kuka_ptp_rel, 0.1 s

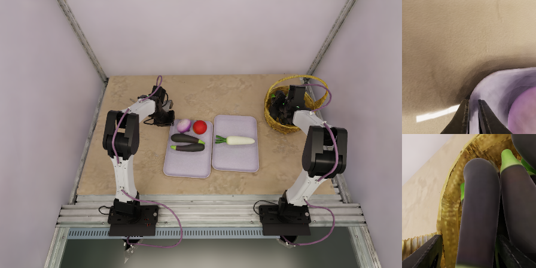R joints -6 103 64 -3 -5 35, 489 -337 117, 75 2 -66, -41 -77 -48, 48. L joints -11 122 86 -41 15 -9, 434 181 19, 17 -29 -94, -8 -96 28, 11. Camera -158 18 954, 49 1 -87, 0 -100 -1

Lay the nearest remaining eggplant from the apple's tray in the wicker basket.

R: PTP_REL {A1 -0.18, A2 -3.10, A3 -0.85, A4 -2.35, A5 -0.99, A6 -1.47}
R: GRIP(48.5)
L: GRIP(0.0)
